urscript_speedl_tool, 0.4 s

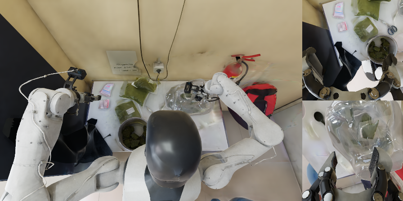R 312 927 451, -27 95 15, 30 -7 95, 69. L -301 675 333, 12 84 53, 97 0 -23, 120. Camera 1183, 1 91 41, 100 -2 0

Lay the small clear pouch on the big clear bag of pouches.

halt
